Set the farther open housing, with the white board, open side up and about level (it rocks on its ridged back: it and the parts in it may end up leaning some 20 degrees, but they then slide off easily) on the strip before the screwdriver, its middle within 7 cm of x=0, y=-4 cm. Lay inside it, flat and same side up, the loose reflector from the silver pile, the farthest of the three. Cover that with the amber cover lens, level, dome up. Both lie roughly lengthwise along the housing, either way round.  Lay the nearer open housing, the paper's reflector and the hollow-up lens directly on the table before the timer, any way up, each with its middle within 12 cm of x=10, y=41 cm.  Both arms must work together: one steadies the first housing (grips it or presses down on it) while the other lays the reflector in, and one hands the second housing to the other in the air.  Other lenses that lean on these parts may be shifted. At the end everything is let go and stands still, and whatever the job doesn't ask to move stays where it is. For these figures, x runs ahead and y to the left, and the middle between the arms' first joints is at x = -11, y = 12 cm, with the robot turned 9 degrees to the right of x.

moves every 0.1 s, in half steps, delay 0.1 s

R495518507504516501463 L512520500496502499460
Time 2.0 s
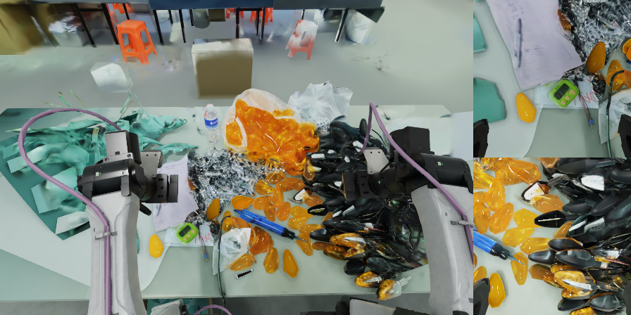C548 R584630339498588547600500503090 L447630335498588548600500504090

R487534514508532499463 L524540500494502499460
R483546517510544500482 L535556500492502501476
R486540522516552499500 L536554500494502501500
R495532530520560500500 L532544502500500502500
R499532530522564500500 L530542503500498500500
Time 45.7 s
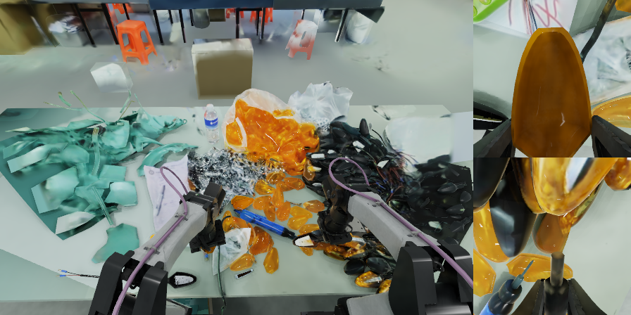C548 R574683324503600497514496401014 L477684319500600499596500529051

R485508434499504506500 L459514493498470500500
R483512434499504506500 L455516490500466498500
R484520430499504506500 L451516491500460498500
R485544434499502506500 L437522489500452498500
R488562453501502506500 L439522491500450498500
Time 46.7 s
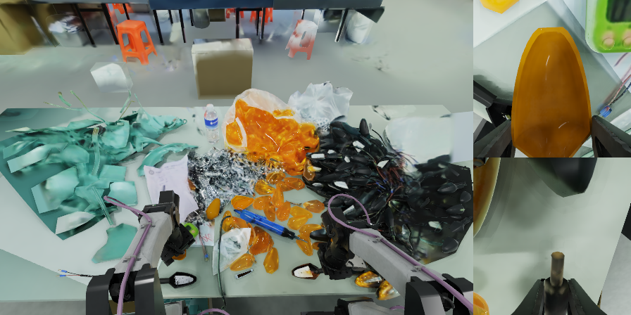C548 R573698304501600493510493401014 L454690314500600498568501574051

R489520506505498505500 L493552507502490498500
R489518502 L496546509502494498500
R492516499 L500540510
R492514497 L503538507
R491514496 L503536505
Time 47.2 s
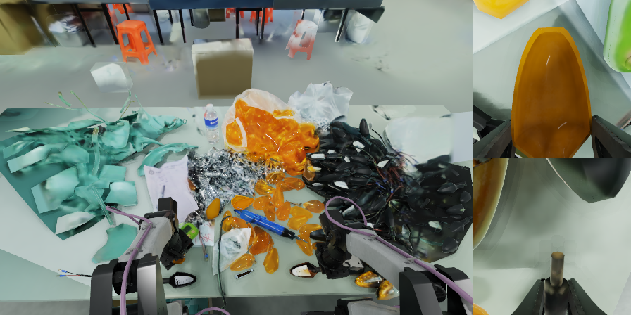C548 R573702306501600496510495401014 L452697314500600499565500576051

R491512494 L504534503
R491512494 L504534501
R491512494 L504532501
R491512494 L504528499
R491508494 L504524499
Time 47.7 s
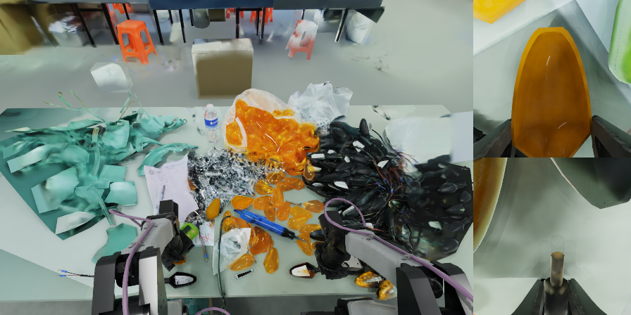C548 R573704306500600496510496401014 L452701315500600500565500576051

R491506492 L505520497
R491504492 L505516497
R492504490 L505516495
R492502490 L505516495
R493502493 L505514495
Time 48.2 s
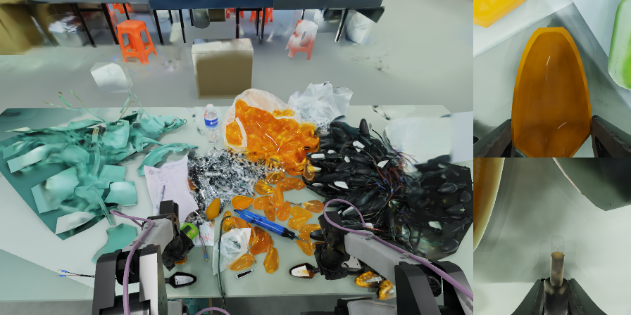C548 R572705306500600496510496401014 L452702315500600500565500576051

R495500493 L505508497
R497500495 L504502501
hold
hold
hold
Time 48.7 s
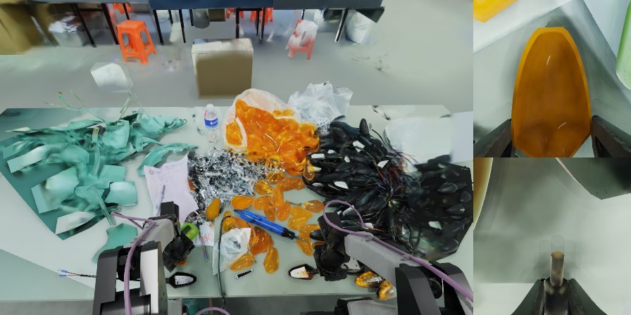C548 R572705305499600496511496401014 L452703315501600499564500577051

hold
hold
L500500500500500500517
L500500500500500500517
L500500500500500500510
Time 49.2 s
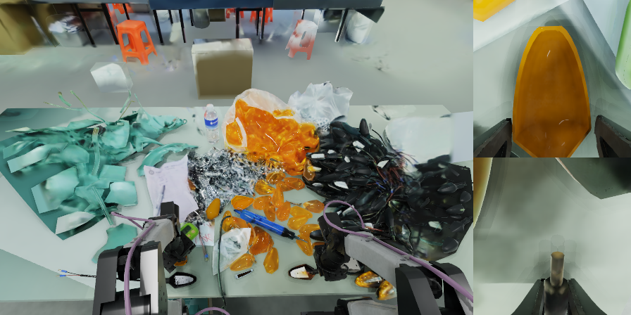C548 R571705305499600496511496401014 L452703315501600499564500577062

hold
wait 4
L500460500
L500422500
L501390506
L504374509
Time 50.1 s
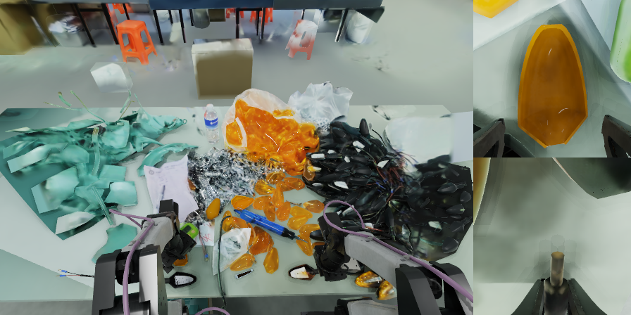C548 R572705305499600496511496401014 L452698316501600500564500577067

L516394513498502502495
L527414519495504505495
L536442535499508508493
L535462551502508513500
L529478554505506515500
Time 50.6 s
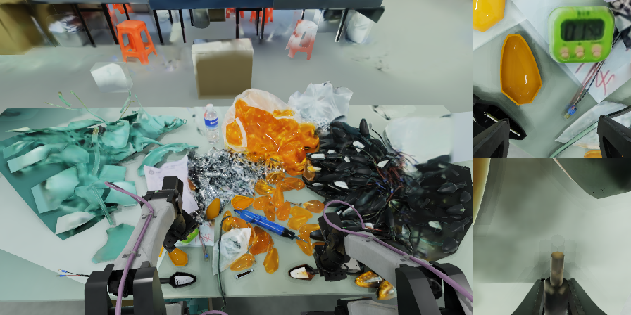C548 R572705305499600496511496401014 L457680324500600505568497574060

L525484565509506516500
L525484576513506517500
L526484590517506517500
L517486572516504513500
L517484574516504513500
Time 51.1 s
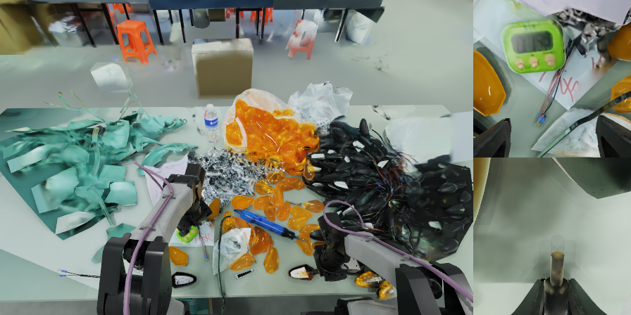C548 R572705305499600496511496401014 L465679336494600508573499568059

L521482577518506515500
L528482592520508516500
L522486571516506513500
L519486575516506513500
L520484579518506515500
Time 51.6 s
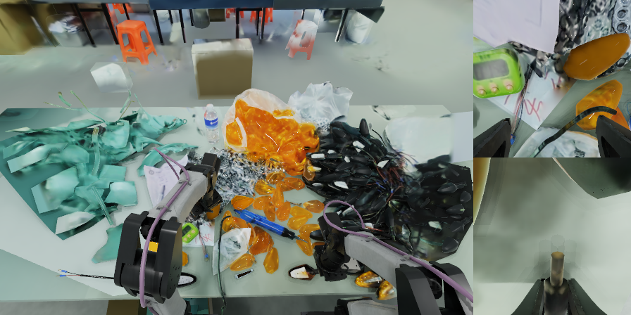C548 R572705305499600496511496401014 L472679349489598515577499564059

L528482592520508516500
L522486571516508513500
L519490573516508515500
L519496575518508515500
L522500581517510517500
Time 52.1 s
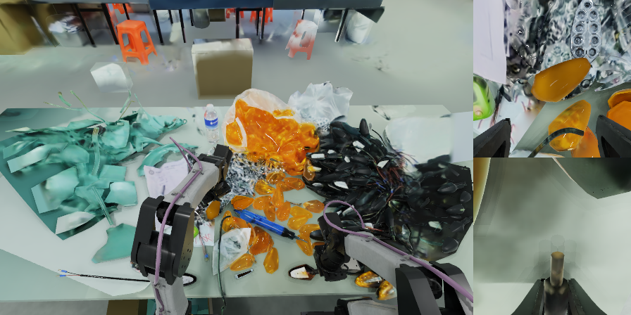C548 R572705305499600496511496401014 L477678361484596522580500560059

L514498557514508513500
L502506543512506510500
L494512533511504508500
L492522531509504508500
L491528525505502507500
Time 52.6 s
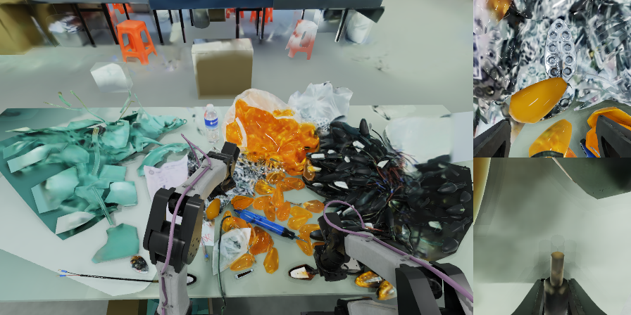C548 R572705305499600496511496401014 L481681369482595527582499558059

L491528519503502507500
L491522519505502507500
L491518519505502507500
L489518518505502507500
L489518516503502507500
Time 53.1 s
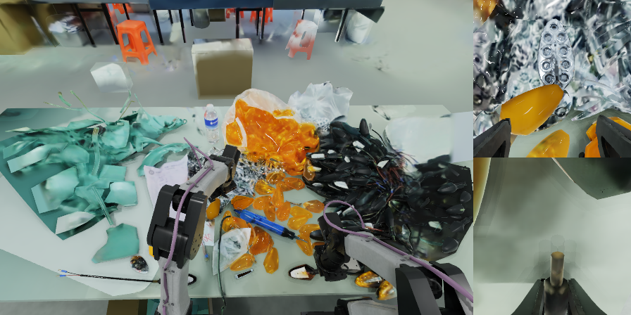C548 R572705305499600496511496401014 L481686371482594527582499557058

L487516514503502507500
L488512512503502507500
L486506512503502507500
L486504510503502507500
L486504510503502507500
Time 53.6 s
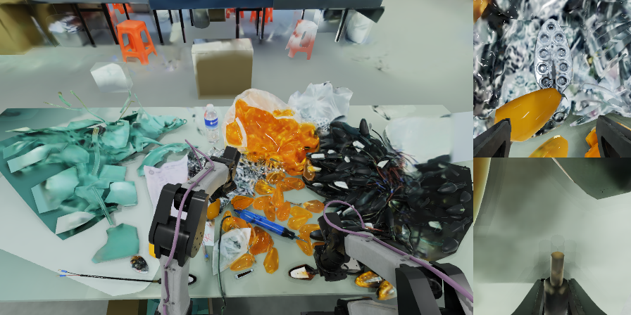C548 R572705305499600496511496401014 L481688372482594528582499557058

L486504510503502507500
L486504510503502507500
L486502508501502506500
L491502504
L496500501
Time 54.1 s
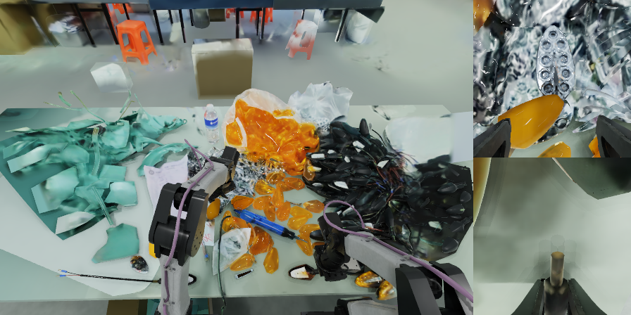C548 R572705305499600496511496401014 L480689373480594529583500556058

hold
hold
hold
hold
L500518510500496498500
L501536516
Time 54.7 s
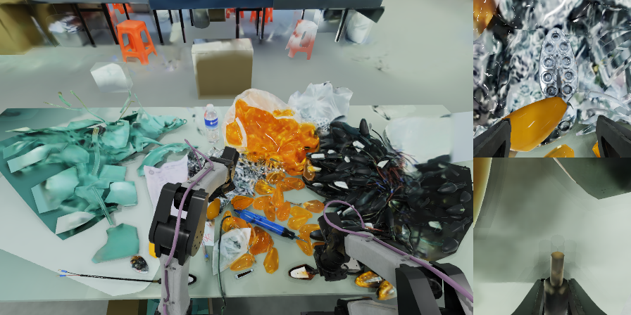C548 R572705305499600496511496401014 L479689373479594529583502556058

L500546520502494498500
L500544520502494498500
L499528518504492499500
L495520517504494499500
L493516515502494498500
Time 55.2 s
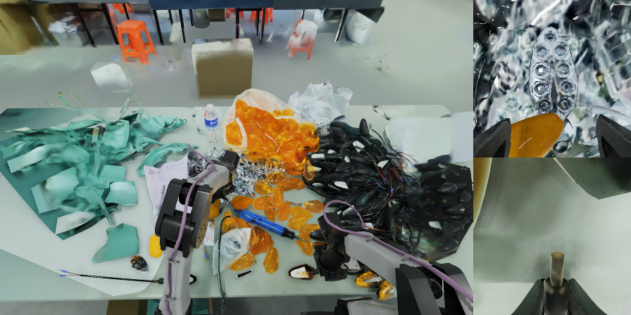C548 R572705305499600496511496401014 L479697375478594528582502557058

L491514515502494498500
L493514515
L495510517
L497508518
L499506518
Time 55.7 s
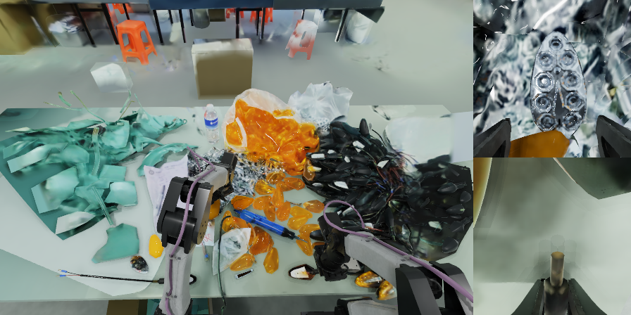C548 R572705305499600496511496401014 L478701376478594526581503558058

L501500516
L501496514
L502492513
L502492513
L502492511
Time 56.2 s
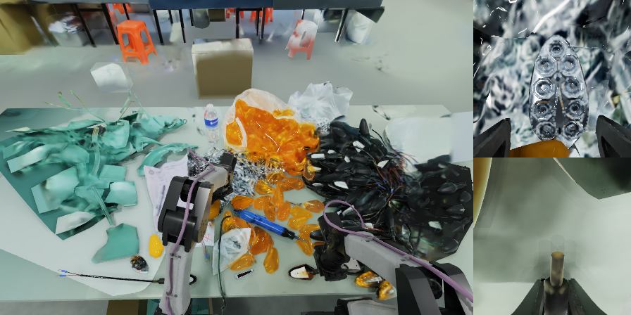C548 R572705305499600496511496401014 L477702377477594527581503559058

L502492511
L503494509
L501498504
hold
hold
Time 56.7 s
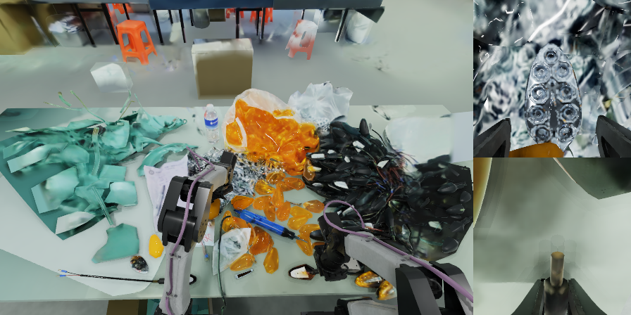C548 R572705305499600496511496401014 L477701378478593528581501559058

hold
L502504498
L502504498
L502510498
L502514498
L502514498
L501514496
L501514494
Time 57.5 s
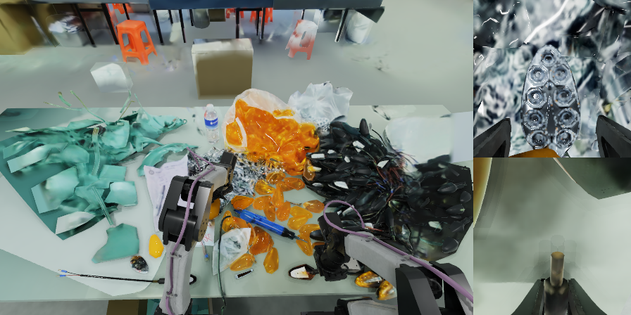C548 R572705305499600496511496401014 L477702379478593529581501559058

L501512494
L499512492
L500510490
L500510490
L500510490
L500510490
L500508490
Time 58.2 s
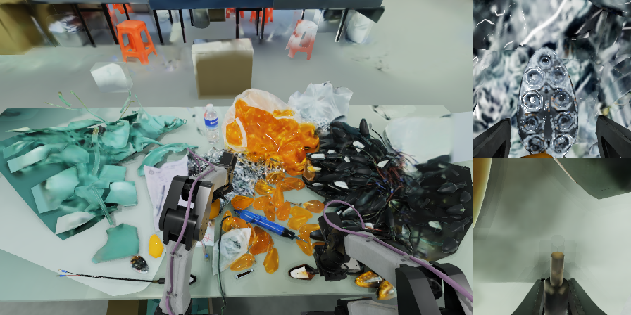C548 R572705305499600496511496401014 L478703380478593529581501559058

L499506492
L499506492
L499506492
L499506492
L499506492
L499506492
L499506492
L499506492
L499506492
L499506492
L499506492498500500495
L499506492498500500495
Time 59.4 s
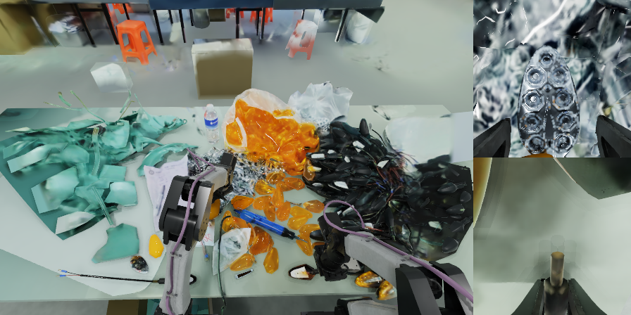C548 R572705305499600496511496401014 L478703380478593529581500559057

L497506491496500501492
L496504489496500501492
L496504489496500501492
L494504491495500503492
L492504488495500503492
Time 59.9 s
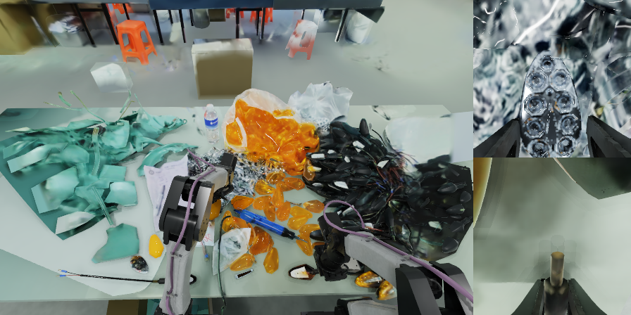C548 R572705305499600496511496401014 L479703380480593531581498559044

L492504488495500503492
L492504488495500503492
L492504488495500503495
L494504489495500503495
L486484499495500503506
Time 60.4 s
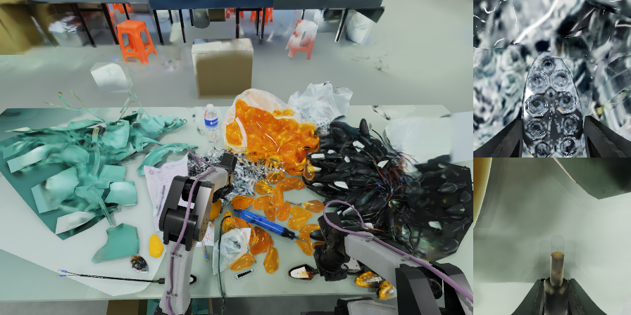C548 R572705305499600496511496401014 L479703380480593531581498559041

L480466509495500503500
L486426512
L496386524
L512394535508504499500
L518418534513504496500
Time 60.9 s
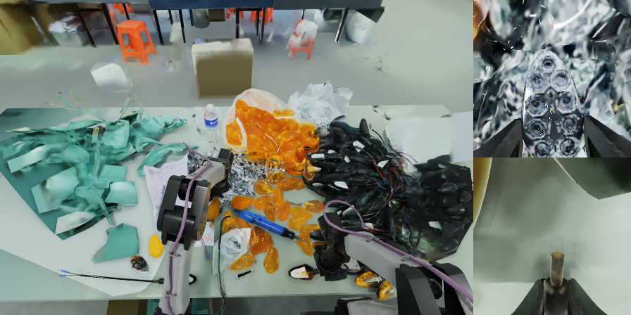C548 R572705305499600496511496401014 L475697378476595523579505561041

L516446523513504496500
L516454525515504497500
L518452534519504495500
L520452538519504495500
L518452538519504495500
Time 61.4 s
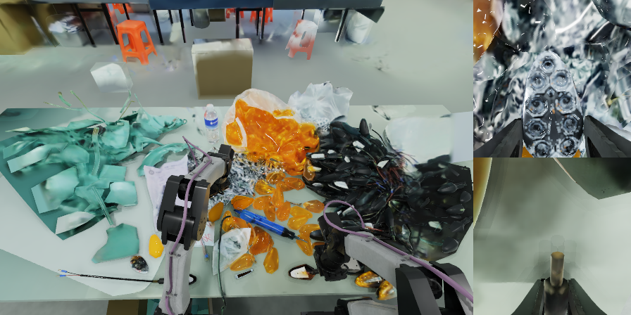C548 R572705305499600496511496401014 L475695378476595520579508560041

L514456533519504495500
L511470520513502496500
L508486512507502497500
L505502505
L504508503
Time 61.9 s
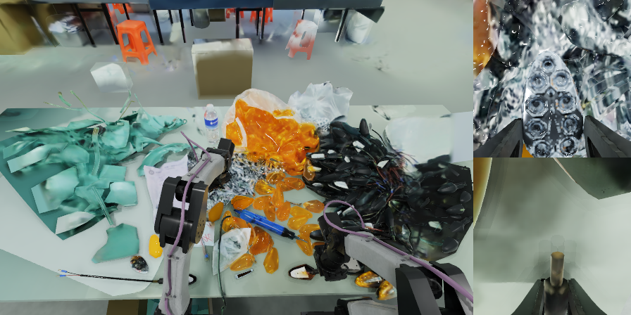C548 R572705305499600496511496401014 L476688382478593528580501560041

L502508500
L502508500
L502508500
L502508500
L502508498
L500508498
L501510496
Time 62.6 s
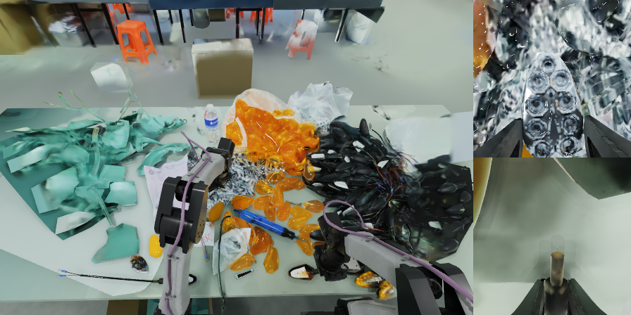C548 R572705305499600496511496401014 L476688382478593529580501560041

L500510498
L516508477500516500500
L534506455502532498500
L549500434505546497500
L556474439511552494500
L557456453520554491500
L556460457520554489500
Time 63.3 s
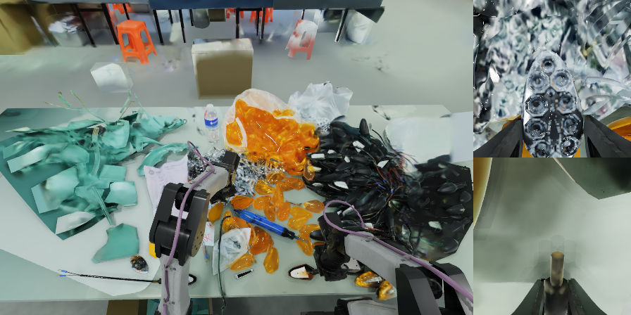C548 R572705305499600496511496401014 L483692370485594530591502540041

L556470451518556491500
L556476447516556493500
L558476447516556493500
L558476447516556491500
L559476446514556490500
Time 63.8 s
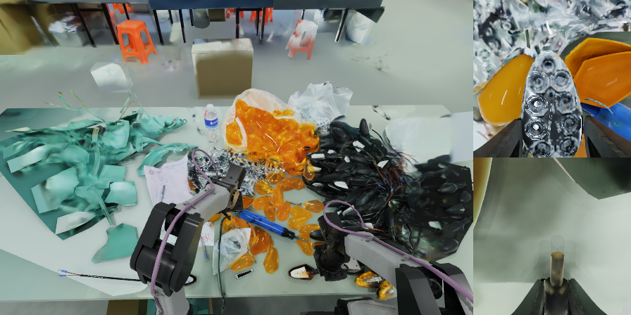C548 R572705305499600496511496401014 L493689357501593538600496507041

L557476443514556490500
L559476442514556490500
L560478440514556490500
L558480439514556492500
L558482439514556490500
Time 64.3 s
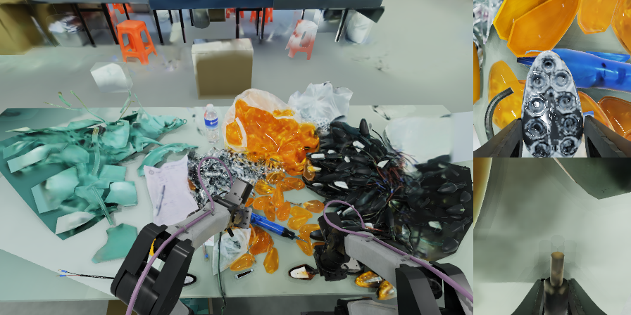C548 R572705305499600496511496401014 L504687344518591538596493472041

L558482437514556490500
L558482437512556490500
L558480435512556490500
L558482435512556490500
L557486433512556490500
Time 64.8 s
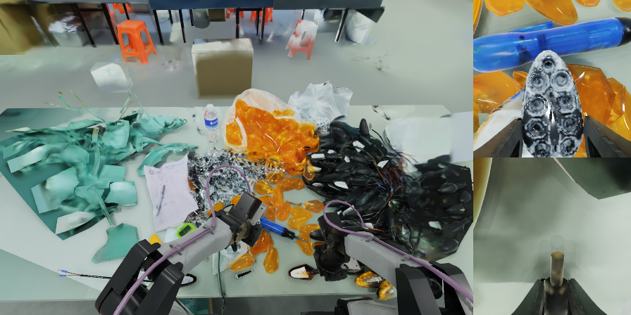C548 R572705305499600496511496401014 L514686331533588533580493440041

L556488435512556490500
L556490435510556488500
L558492435510556488500
L560494436510556488500
L562496436510556488500
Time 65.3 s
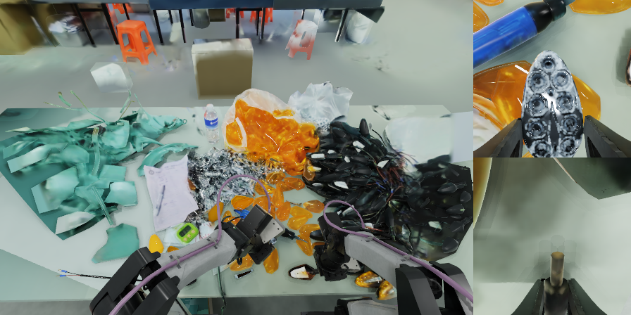C548 R572705305499600496511496401014 L525686318545586522553494416041

L557502443510554488500
L550508450508548489500
L542514457506540491500
L528510470503528492500
L525508476503522492500
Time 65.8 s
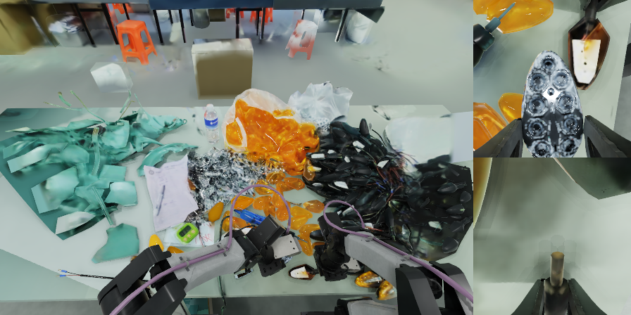C548 R572705305499600496511496401014 L534687309553584511526496403041

L520506477501520492500
L521508475501520494500
L518508477501518494500
L518506479501516494500
L520504481501516492500
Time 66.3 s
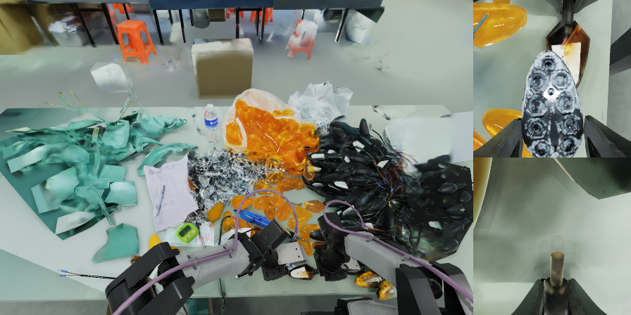C548 R572705305499600496511496401014 L537689305555583506515498401041

L518504481501516494500
L517502483499514494500
L512500488499510494500
L512496492499508492500
L511494496499506492500
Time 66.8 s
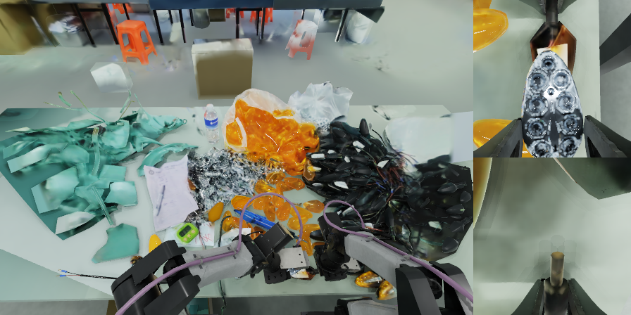C548 R572705305499600496511496401014 L539690303555583503508498400041

L509494496499504494500
L507494495499504494500
L507494495499502494500
L507496497499502494500
L503498496
